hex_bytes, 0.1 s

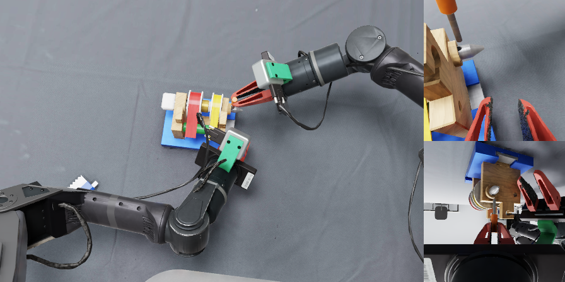R 49 796 257, -89 38 -23, 26 1 -97, 9. L 51 871 197, 39 56 74, 88 0 -47, 22. Camera 921, 0 97 22, 100 0 0

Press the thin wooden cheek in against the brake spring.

800800800800800800FFF80180C8047F6801805C5C
